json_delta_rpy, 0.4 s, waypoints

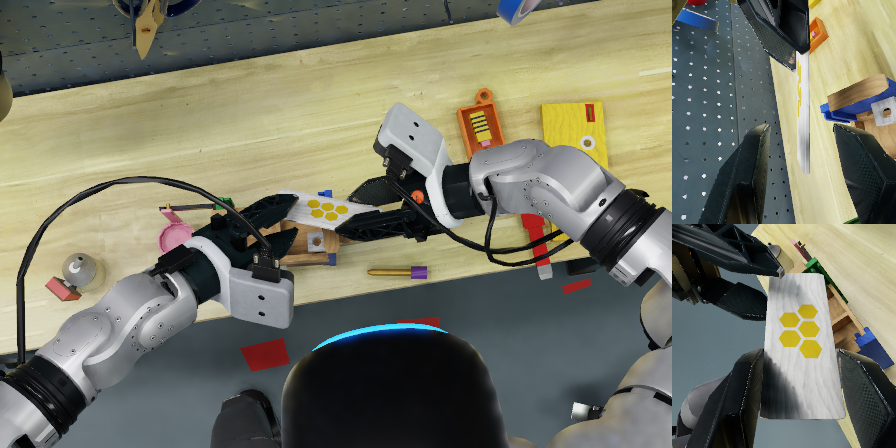R 255 0 173, 0 87 -50, 73 -34 -59, 42. L 255 61 175, 47 -75 -47, -62 11 -78, 38. Camera 103 32 1029, 17 -2 -99, -11 -99 0

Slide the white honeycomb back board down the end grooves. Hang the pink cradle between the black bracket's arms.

{"right": {"position": {"x": 0.2, "y": -0.1, "z": 0.3}, "rotation": {"roll": 0.4, "pitch": 0.0, "yaw": 0.1}, "grip": 0.00}, "left": {"position": {"x": -4.8, "y": -7.5, "z": -2.0}, "rotation": {"roll": -1.0, "pitch": -1.6, "yaw": -1.0}, "grip": 0.45}}
